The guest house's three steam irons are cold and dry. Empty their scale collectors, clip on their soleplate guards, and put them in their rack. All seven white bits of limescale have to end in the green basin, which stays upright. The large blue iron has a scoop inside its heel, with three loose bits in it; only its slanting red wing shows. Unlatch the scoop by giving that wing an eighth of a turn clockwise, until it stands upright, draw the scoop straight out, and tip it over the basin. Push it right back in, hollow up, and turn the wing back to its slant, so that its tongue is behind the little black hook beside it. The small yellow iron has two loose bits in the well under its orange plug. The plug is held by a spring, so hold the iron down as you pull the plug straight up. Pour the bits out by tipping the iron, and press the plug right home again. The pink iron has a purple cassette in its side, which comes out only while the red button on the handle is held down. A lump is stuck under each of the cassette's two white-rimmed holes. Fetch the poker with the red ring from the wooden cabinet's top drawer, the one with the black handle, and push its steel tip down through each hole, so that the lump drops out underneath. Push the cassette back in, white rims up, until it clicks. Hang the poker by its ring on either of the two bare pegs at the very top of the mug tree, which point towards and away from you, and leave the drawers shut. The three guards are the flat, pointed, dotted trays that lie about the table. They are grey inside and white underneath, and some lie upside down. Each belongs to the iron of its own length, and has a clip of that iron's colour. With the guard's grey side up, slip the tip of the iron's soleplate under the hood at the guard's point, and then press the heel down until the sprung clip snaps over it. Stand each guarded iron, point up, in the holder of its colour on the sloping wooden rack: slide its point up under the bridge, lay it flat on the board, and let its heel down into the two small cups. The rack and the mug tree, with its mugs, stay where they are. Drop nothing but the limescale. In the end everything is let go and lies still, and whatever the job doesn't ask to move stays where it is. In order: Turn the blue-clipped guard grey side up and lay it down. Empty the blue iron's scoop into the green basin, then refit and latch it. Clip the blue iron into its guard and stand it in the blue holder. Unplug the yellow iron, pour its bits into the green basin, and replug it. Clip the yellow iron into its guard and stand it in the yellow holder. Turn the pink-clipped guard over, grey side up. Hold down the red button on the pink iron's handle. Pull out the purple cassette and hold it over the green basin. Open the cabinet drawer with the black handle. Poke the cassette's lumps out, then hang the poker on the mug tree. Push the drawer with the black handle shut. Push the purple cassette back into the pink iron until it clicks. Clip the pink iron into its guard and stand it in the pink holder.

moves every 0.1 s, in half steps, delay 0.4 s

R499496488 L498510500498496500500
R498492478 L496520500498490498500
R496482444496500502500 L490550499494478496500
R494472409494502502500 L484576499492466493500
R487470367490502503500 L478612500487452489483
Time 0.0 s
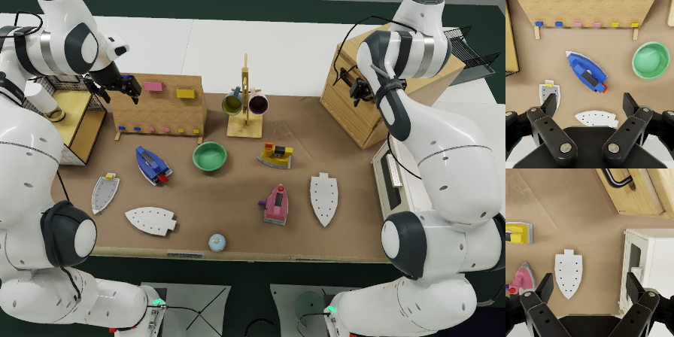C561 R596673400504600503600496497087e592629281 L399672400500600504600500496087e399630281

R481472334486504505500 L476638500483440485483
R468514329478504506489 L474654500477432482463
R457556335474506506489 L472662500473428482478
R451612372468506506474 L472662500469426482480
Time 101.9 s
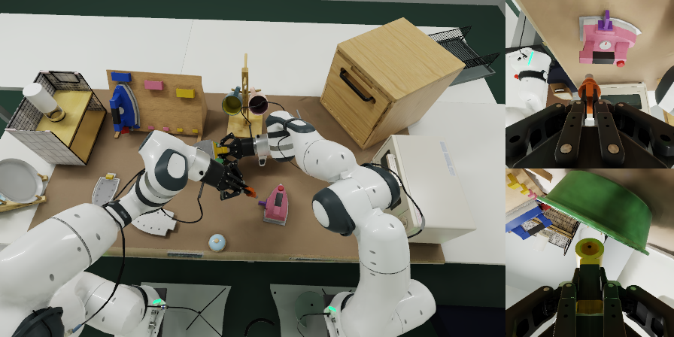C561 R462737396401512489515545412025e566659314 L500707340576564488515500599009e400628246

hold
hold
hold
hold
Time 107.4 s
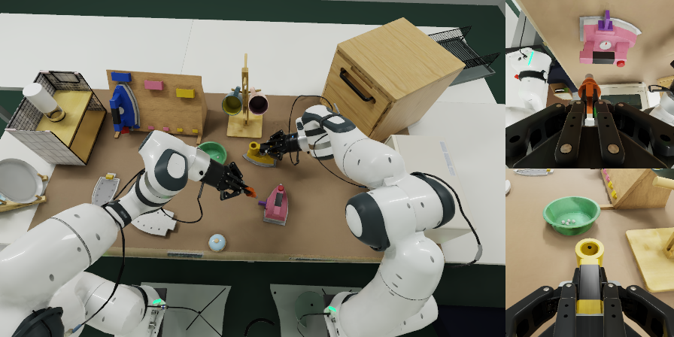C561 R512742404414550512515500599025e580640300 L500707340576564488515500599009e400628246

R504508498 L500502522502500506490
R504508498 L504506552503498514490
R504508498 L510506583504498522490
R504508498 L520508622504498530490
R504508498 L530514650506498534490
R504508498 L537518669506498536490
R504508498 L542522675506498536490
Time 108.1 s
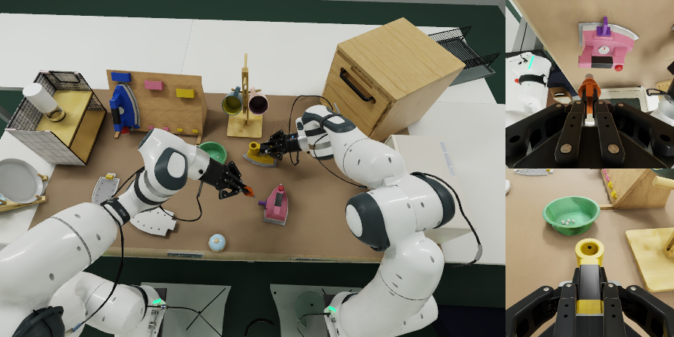C561 R512742404414550513515500599025e580640300 L498707342572568489515500599009e401628247

R504508498 L544524677504498536490
R504508498 L546524678504498534490
R504508498 L546522674504500534490
R504508498 L545522667502500532490
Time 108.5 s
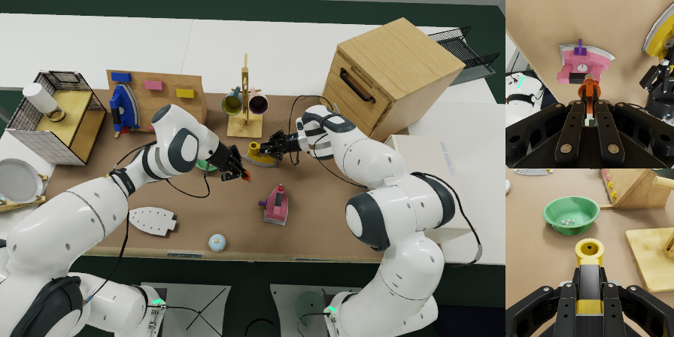C561 R512742404414550513515500599025e580640300 L497708355559580492514499599009e405627257

R504508498 L544522647500500526490
R504508498 L545526627499500518490
R504508498 L543530601497502510490
R504508498 L540532583
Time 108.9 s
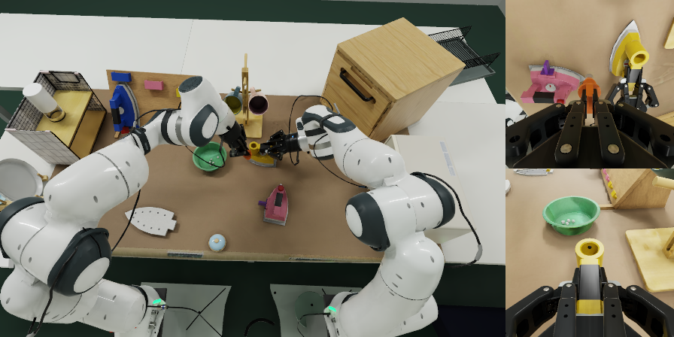C561 R512742404414550513515500599025e580640300 L498711378541591497513498599009e411630278

R504508498 L536538561
R504508498 L531540546
R504508498 L528546530
R504508498 L525548520
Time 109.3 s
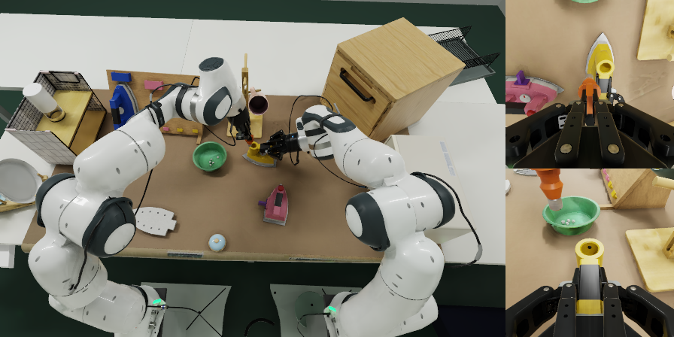C561 R512742404414550513515500599025e580640300 L501713397529596498512498599009e417639297

R504508498 L525542514
R504508498 L525536514
R504508498 L525526514
R504508498 L523520514
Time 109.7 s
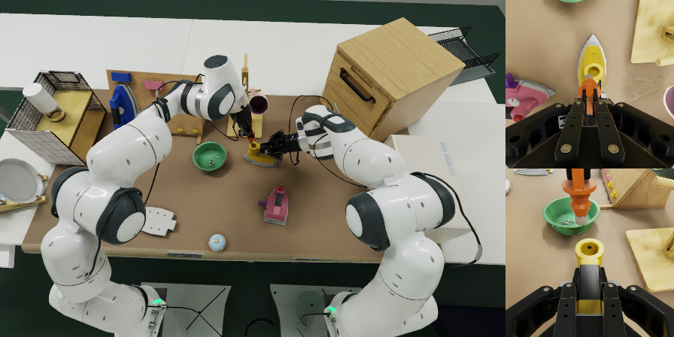C561 R512742404414550513515500599025e580640300 L502718403528596497512500599009e419643303

R504508498 L521518513
R504508498 L521516513
R504508498 L521516513
R504508498 L521516513
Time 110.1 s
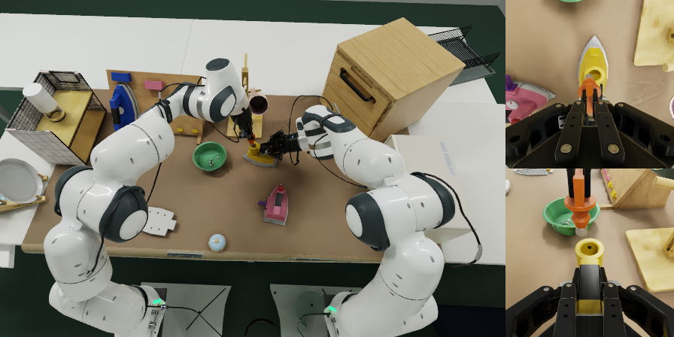C561 R512742404414550513515500599025e580640300 L502721403528596496512501599009e420644304

R504508498 L519516511
R504508498 L515512509
R504508498 L507504509
R504508498 L502498506
R504508498 L498496504
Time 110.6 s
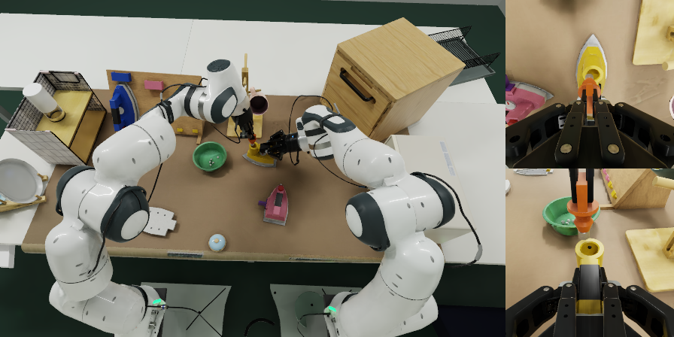C561 R512742404414550513515500599025e580640300 L503722403528596497512500599009e420644304

R504508498 L498496500
R504508498
R504508498 L498500496
R504508498 L498500496
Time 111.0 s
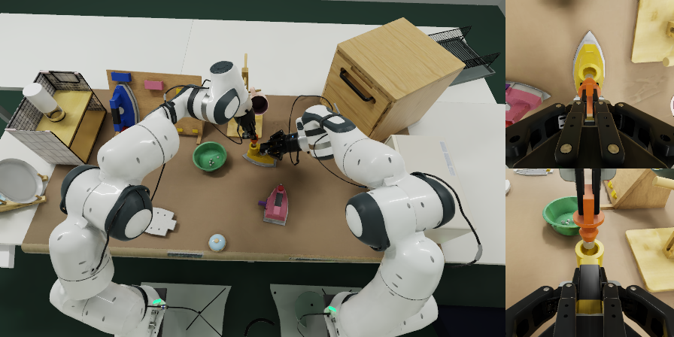C561 R512742404414550513515500599025e580640300 L505724404528596497513499599009e421646305

R504508498 L498500496
R504508498 L498500496
R504508498 L498500496
R504508498 L498500496
R504508498 L498500496
R504508498 L498500496
R504508498
R504508498
R504508498
R504508498
R504508498 L500502498
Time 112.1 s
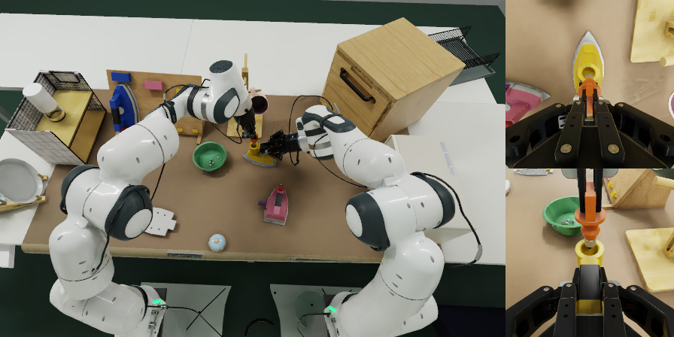C561 R512742404414550513515500599025e580640300 L505723405528596497513499599009e421646306

R504508498 L498506496
R504508498 L498510496
R504508498 L498512496
R504508498 L498512496
R504508498 L500510498
R504508498 L500510498
R504508498 L500510498
R504508498 L500514500
R504508498 L500514500
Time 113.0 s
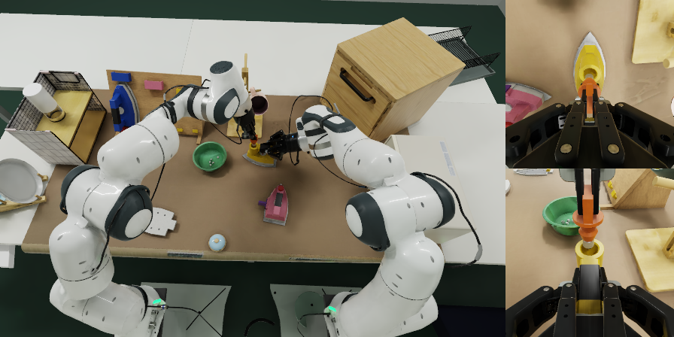C561 R512742404414550513515500599025e580640300 L505724404528596497513500599009e421646306

R504508498 L502516502
R504508498 L502518504
R504508498 L504518504
R504508498 L504518504
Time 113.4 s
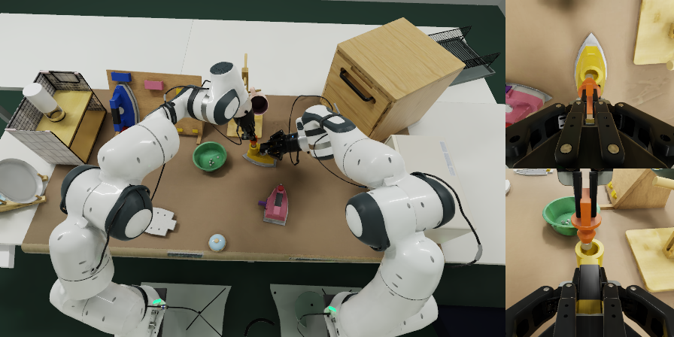C561 R512742404414550513515500599025e580640300 L504725404528596496513500599009e421646306

R504508498 L502516502
R504508498 L502512502
R504508498 L502508502
R504508498 L502506502
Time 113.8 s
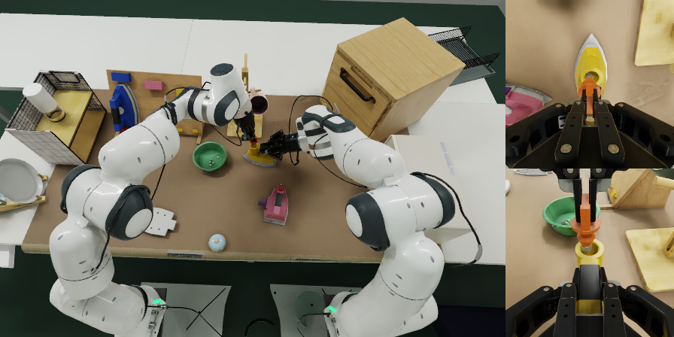C561 R512742404414550513515500599025e580640300 L504726404528596496514500599009e422646306

R504508498 L502506502
R504508498 L502504502
R504508498
R504508498
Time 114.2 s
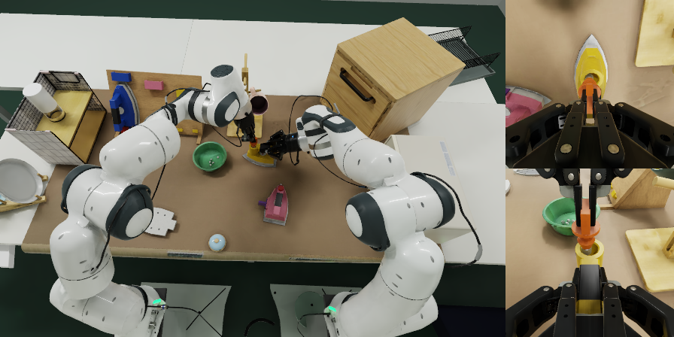C561 R512742404414550513515500599025e580640300 L504728404528596496514500599009e422646306

R504508498
R504508498
R504508498
R504508498
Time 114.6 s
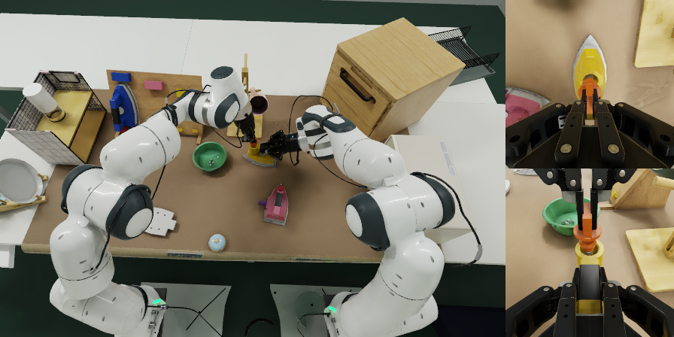C561 R512742404414550513515500599025e580640300 L505729404528596497513499599009e422646306

R504508498
R504508498
R504508498
R504508498 L500506498
R504508498 L498516498
R504508498 L498528500500498500490
R504508498 L498536500
R504508498 L500540502
R504508498 L500542500498498500490
R504508498 L500540498
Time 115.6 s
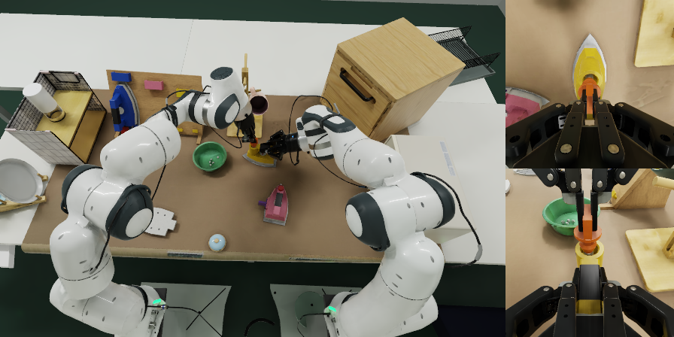C561 R512742404414550513515500599025e580640300 L505729404528596497513499599009e422646306

R504508498 L500540498
R504508498 L500542498
R504508498 L500546498498498502490
R504508498 L500550498
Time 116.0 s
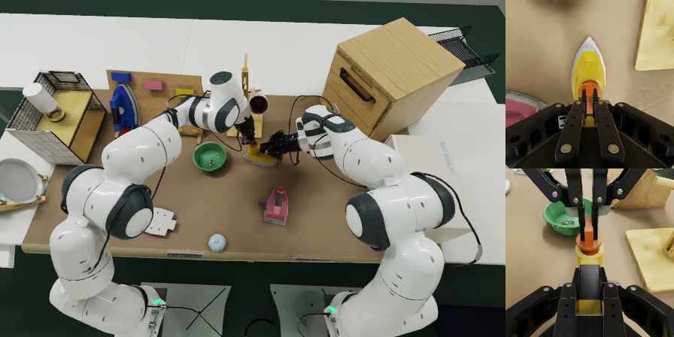C561 R512742404414550513515500599025e580640300 L505733404529596499512498599009e422646306

R504508498 L500550498
R504508498 L500546498
R504508498 L500544498
R504508498 L500544498
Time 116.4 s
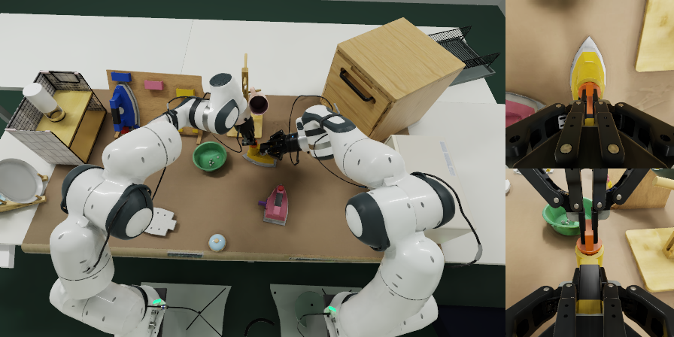C561 R512742404414550513515500599025e580640300 L505734404530596499511498599009e421646306

R504508498 L500544498
R504508498 L500544498
R504508498 L500544498
R504508498 L500544498
R504508498 L500544498
R504508498 L500544498
R502504498500500498539 L500544498
R500500498500500500539 L500544498
R500500498500500500539 L500544498
R498498496500500500531 L500544498
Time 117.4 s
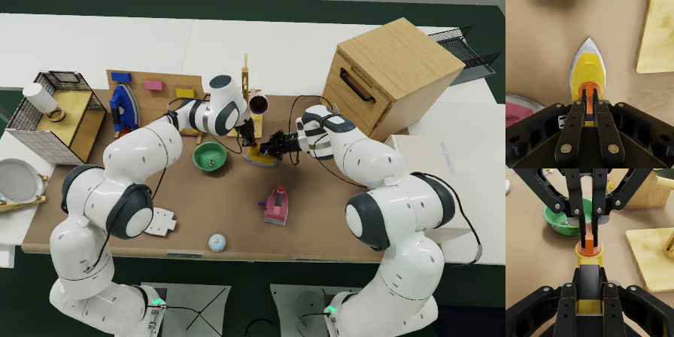C561 R512742404414550513515500599025e580640300 L505735404530595499511497599009e422646306

R496494496500500502519 L500544498
R496492496500498502507 L500544498
R502486494 L500544498
R509478493 L500544498
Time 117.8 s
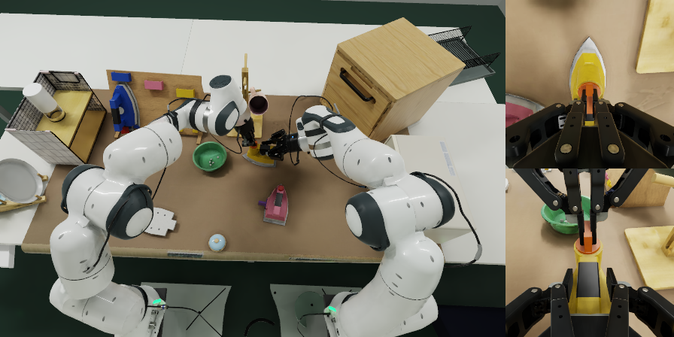C561 R512743404415551513515500599050e580641300 L505735404530595499511497599009e422646306

R525460490 L500534498498500502515
R539442487 L500526498498500502515
R552418479 L500518500498500500540
R560402470 L500506502500500500532
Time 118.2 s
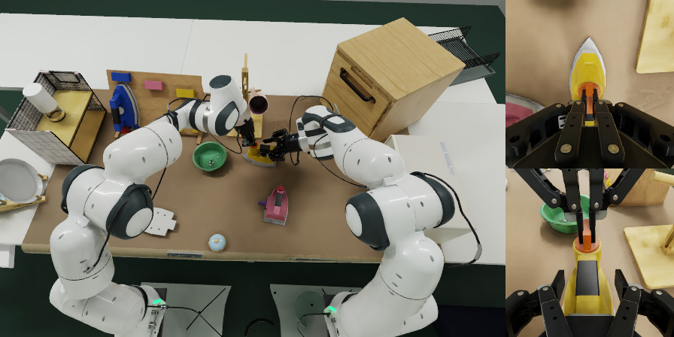C561 R513743405415551513516500599064e581640300 L505735405530595499511497599009e422646306

R563390464496496502500 L500506500500500500525
R561384460494496502500 L500506502500500500515
R553390458492496499500 L500506502
R547400457492496499500 L500504502
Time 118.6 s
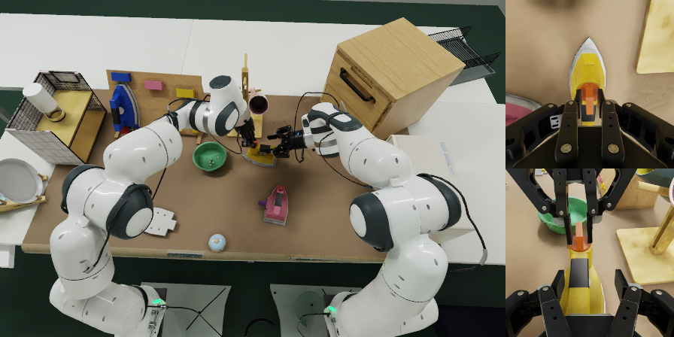C561 R518738407415550515517498599064e583639298 L505736404530595499511497599029e421646306

R537418458492496499500 L500504502
R531432462492496501500 L500504502
R523452463492494501500 L500498502
R516464467490494501500 L500490502
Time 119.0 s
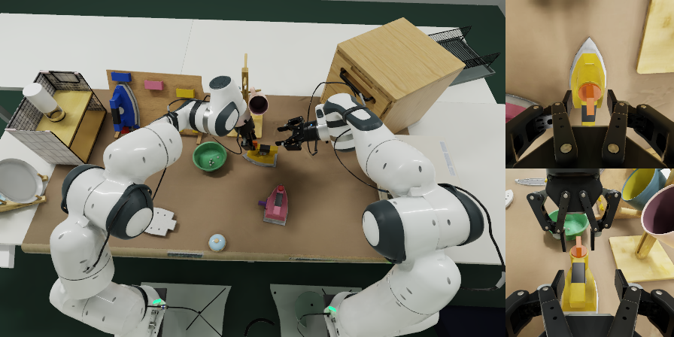C561 R526725406415550516517497599064e586634291 L505736404530595499511497599050e421646306

R510478469490494499500 L508486501
R506484470492496499500 L516484499498500500500
R504486472492496499500 L528488496496500500500
R504486472492496499500 L538494495494502500500
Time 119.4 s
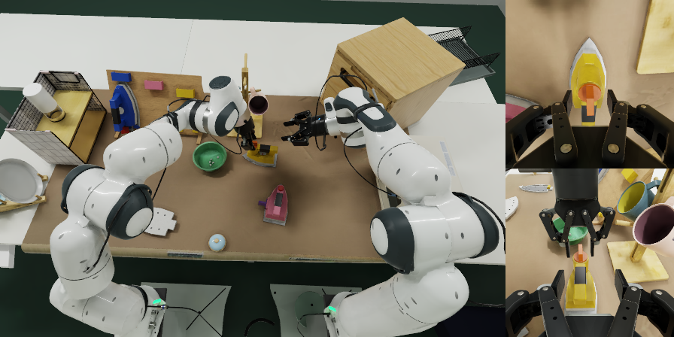C561 R531714405415549516517496598064e588631286 L505736404530595499511497599050e421646306

R504486472492496499500 L536496494492500499500
R504486472492496499500 L532500498492500499500
R504486476494496500500 L524502504492498501500
R501490484 L518504505494498502500
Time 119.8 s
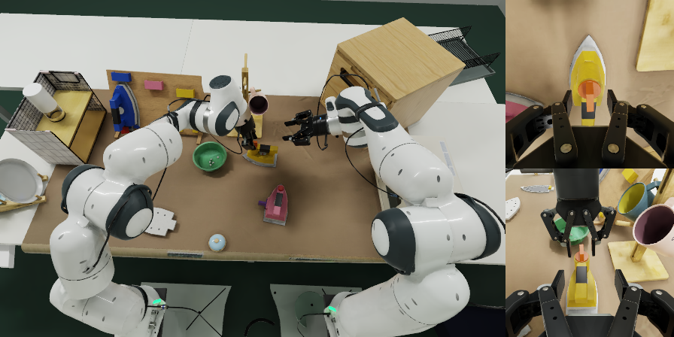C561 R532713404415550516517497599064e589631285 L506735404531595499511497599050e422646306

R499496490 L516502507494498502500
R496500496 L514502505494498502500
R496504500 L514502505494498502500
R496504502 L514502505
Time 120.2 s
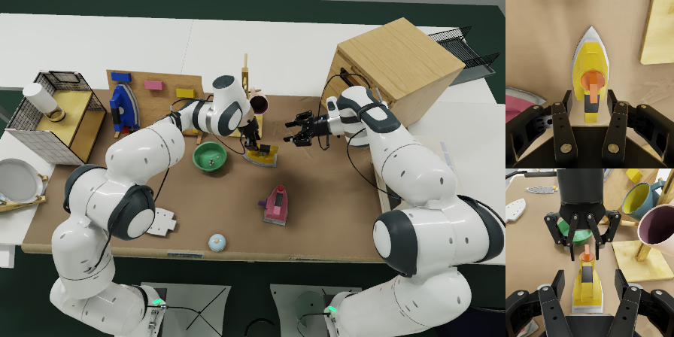C561 R532712402415550513515499599064e589630284 L509734403531595498512498599050e423646306

R498502504 L514500507
R500502506 L510498507
R502502506 L506498506
R502502506 L500498504
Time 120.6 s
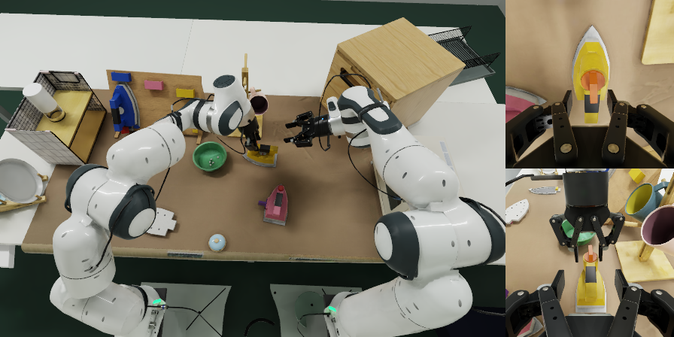C561 R532711400414550513515500599064e589630283 L509735403531595497512499599050e423647307

R500502506 L498498502
R500502504 L496498500
R500502504 L496500500
R500502504 L494500500
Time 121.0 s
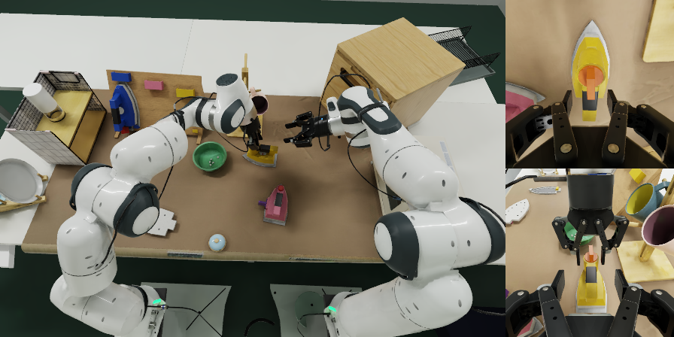C561 R532711400414550512515500599064e589630283 L511735403531595495511501599050e424649309

R500502504 L494500500
R500502504 L494500500
R500502504 L496500500
R500502504 L496500498
R500500504
R500500504
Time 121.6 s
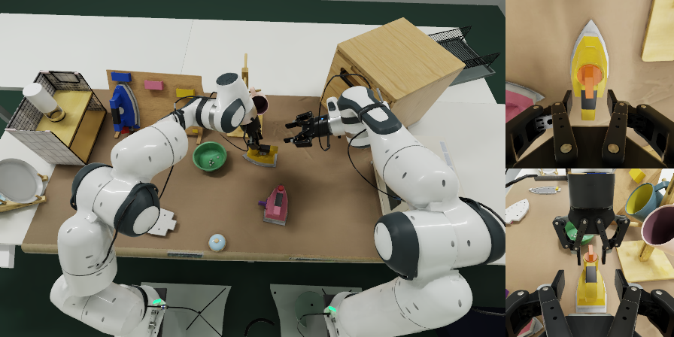C561 R532711400414550512515500599064e589630283 L511735404531595495511501599050e424649309

R500500504
hold
hold
hold
hold
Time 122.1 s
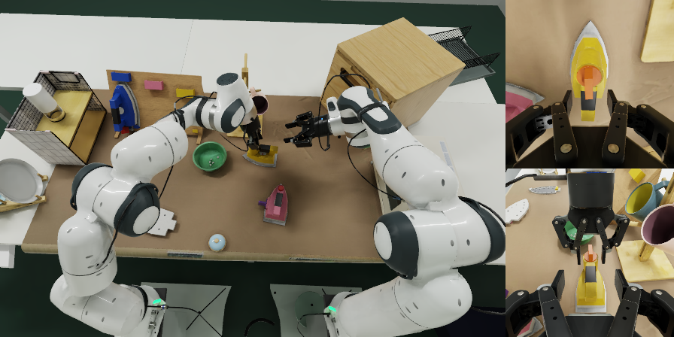C561 R532712401415550512515500599064e589630283 L511735404531595496511501599050e424649309

hold
L500508498
L502516498
L508530499502502500500
L512538501
L516542505502504498500
L515538509
L515534513
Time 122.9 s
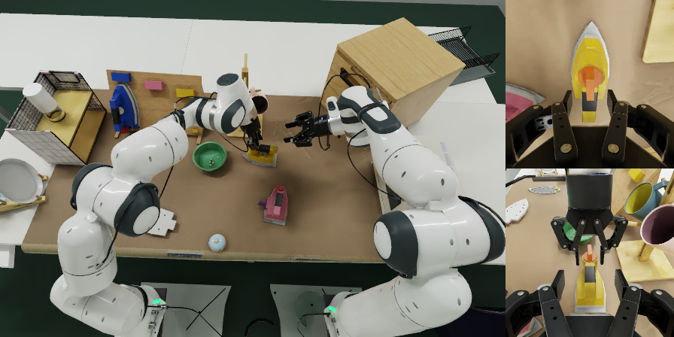C561 R532712401415550512515500599064e589630283 L511736403531595495512501599050e424649309

L515530515504504496500
L515528515504504496500
L515528515504504496500
L515526515504504496500
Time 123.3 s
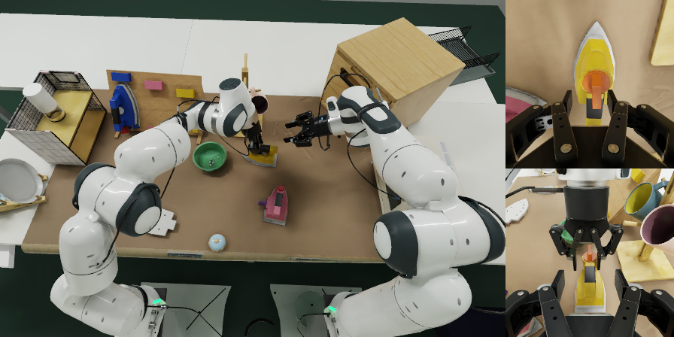C561 R532712401415550512515500599064e589630283 L511739402530595494512502599050e425650309

L515526515504504496500
L515524515504504496500
L513520515504504496500
L511516515506504496500
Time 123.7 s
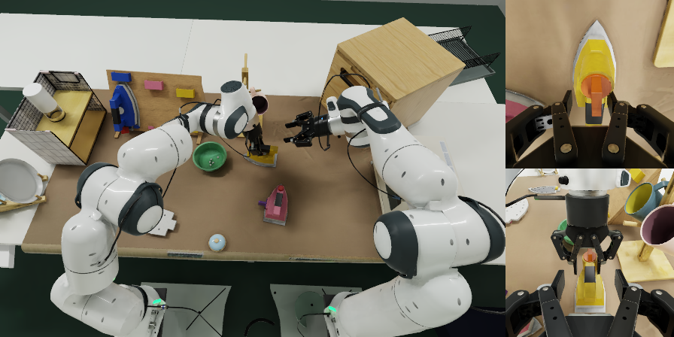C561 R532712401415550512514500599064e589630283 L512743402530595494512503599050e426651310

L509512515506504496500
L509510515504504498500
L507510513504504498500
L507510513504504498500
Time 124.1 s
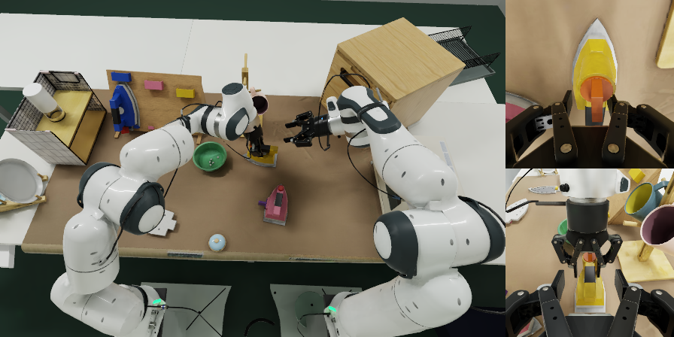C561 R532712401415550512514500599064e589630283 L513744401530595493512503599050e426652311

L507508513
L507506511
L505504508
L504500506
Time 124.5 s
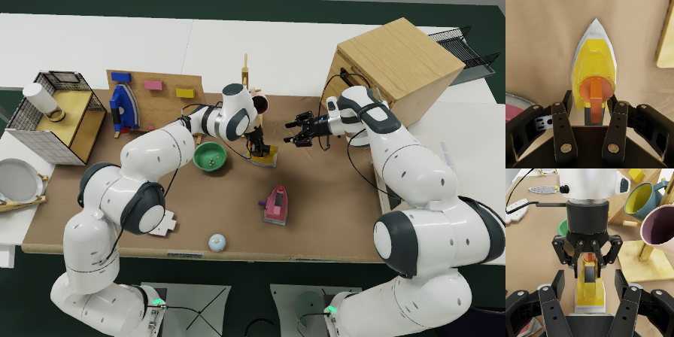C561 R532712401415550512514500599064e589630283 L513745402530595494513502599050e426652311

L504496504
L504496504
L502496502
hold
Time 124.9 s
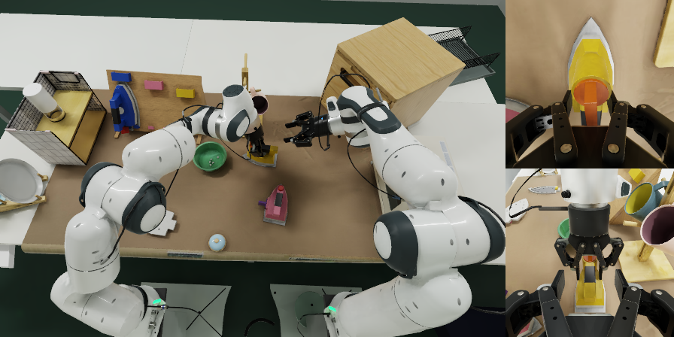C561 R532712401415550512514500599064e589630283 L514746403530595495514500599050e427653311

hold
hold
hold
hold
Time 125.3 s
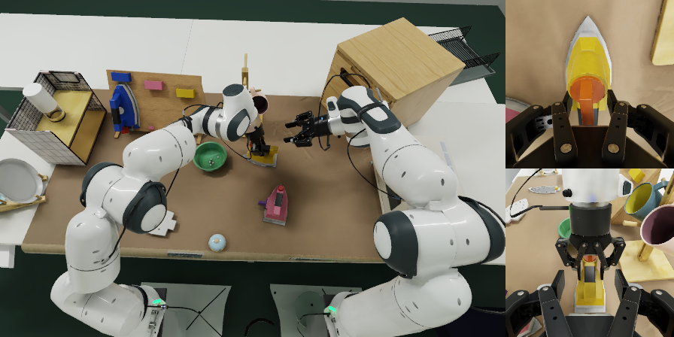C561 R532712401415550513515500599064e589630283 L514746404531595496514500599050e427653312

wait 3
L498500498498500500460
L500500498500500500460
L500500498500500500460
L500500498500500500467
L500500500500500498474
L500500500500500498475
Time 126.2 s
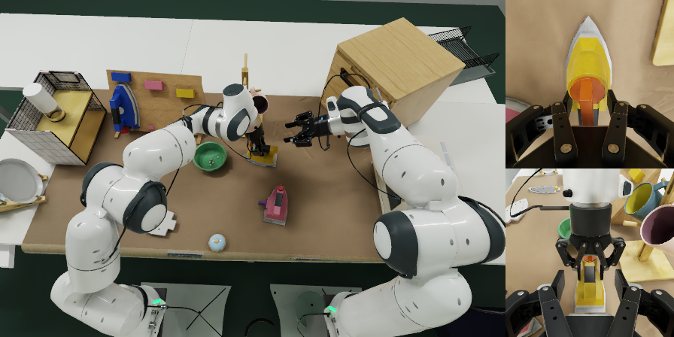C561 R532712401415550513515500599064e589630283 L514746404530595495514500599049e427653312

L500500500500500498475
hold
hold
hold
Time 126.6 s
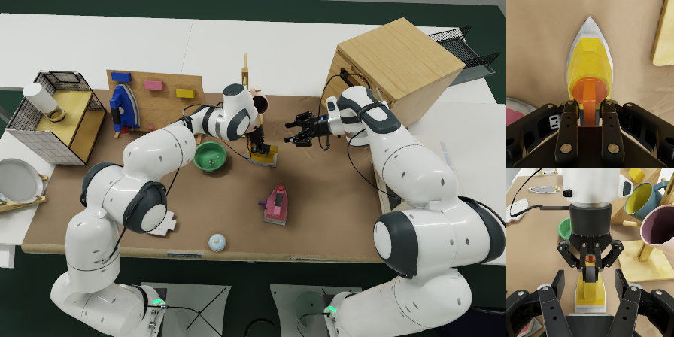C561 R532712401415550513515500599064e589630283 L514746403530595495515500599025e427653312

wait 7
L502488500
L502474500
L495446488502498500490
L490416475
L446394462502486500490
L403382449502474502490
L358384442500462502490
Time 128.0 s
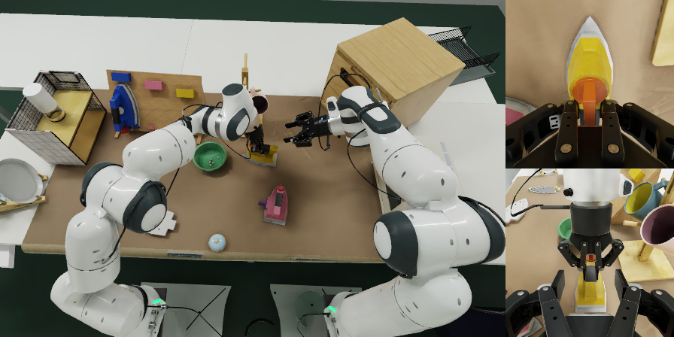C561 R532712401415550513515500599064e589630283 L514746404531595495515500599025e426652311

L328390436502454504490
L316402433504448502490
L316412429504446500490
L319422427504444500490
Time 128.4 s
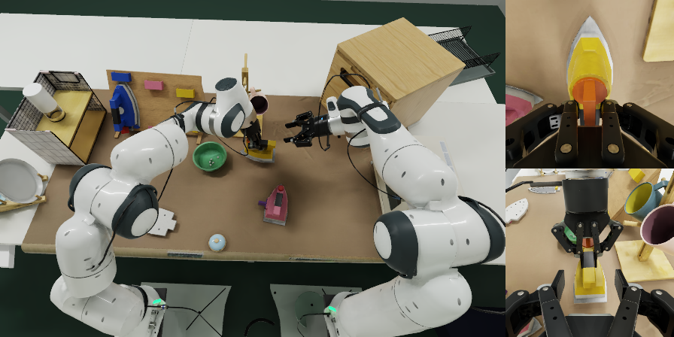C561 R532712401415550513515500599064e589630283 L509735403533594499509498600025e423646305

L321428428506444498490
L320438430506444496490
L322444430508444497490
L322452432508442495490
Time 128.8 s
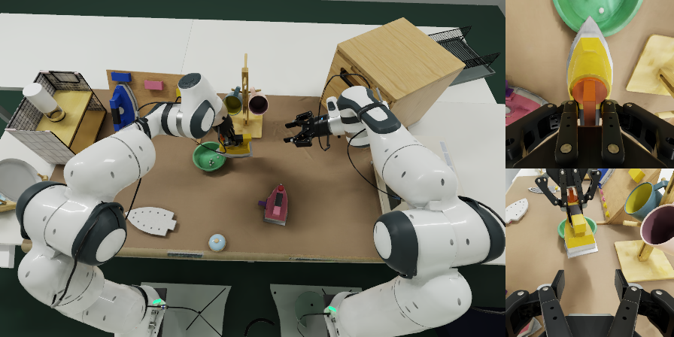C561 R532712401415550513515500599064e589630283 L483722398532595507486498599025e412634288

L324456432508442495490
L326464434508442495490
L328472436509444493490
L330482440509444493490
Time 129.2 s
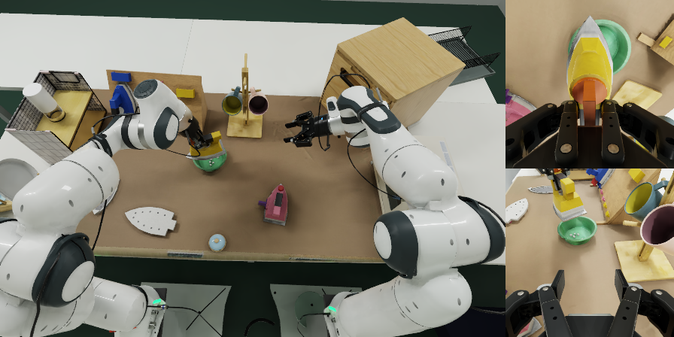C561 R532712401415550513515500599064e589630283 L456715392529594517461495592025e404628268

L330488442509444493490
L331496444509444493490
L333502446511444493490
L335512449511446493490
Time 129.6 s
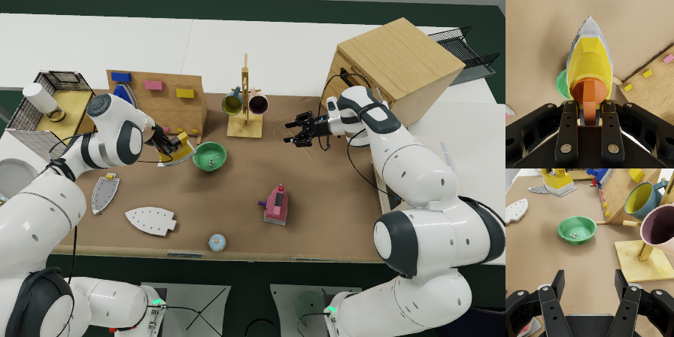C561 R532712401415550513515500599064e589630283 L428712385525593527437494578025e399627251

L337518449509446493490
L341526453509448493490
L343532457509448493490
L348540462509450493490
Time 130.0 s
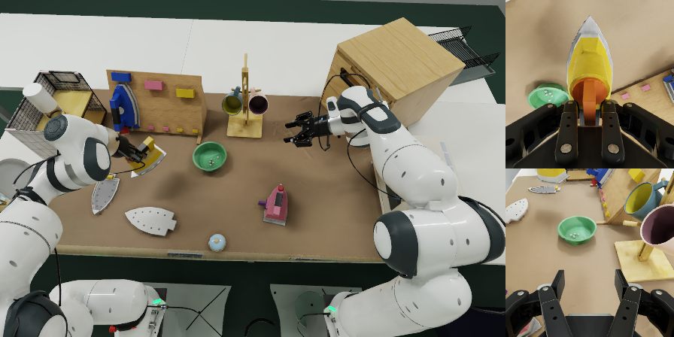C561 R532712401415550513515500599064e589630283 L404714379521591535420495560025e399629240

L352546464509450491490
L384550472507460490490
L409556480505470492490
L448554492504482496490
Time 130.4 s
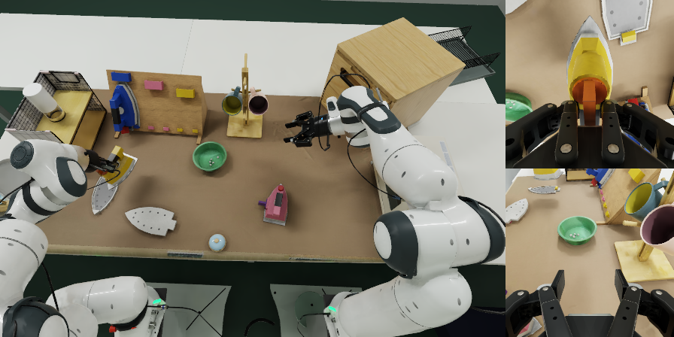C561 R532712401415550513515500599064e589630283 L374722371513589544406496534025e400630234

L474550500502492498490
L494534506
L501520512
L505502516
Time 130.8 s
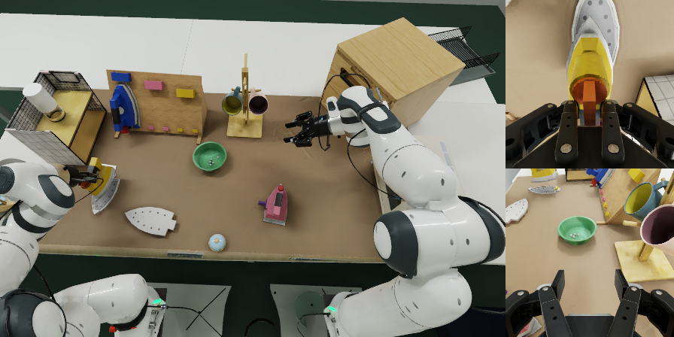C561 R532712401415550513515500599064e589630283 L355731364507587548401500514025e399630236

L505492516
L505486516
L503484516
L503484516
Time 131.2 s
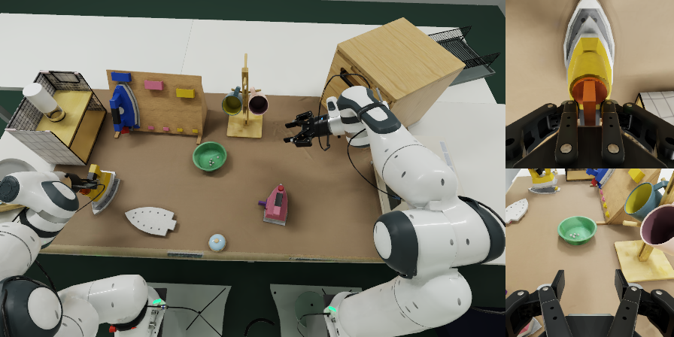C561 R532712401415550513515500599064e589630283 L353739362506588548401500511025e397629240

L505484516
L505484516
L503486512
L499488510
L498492504
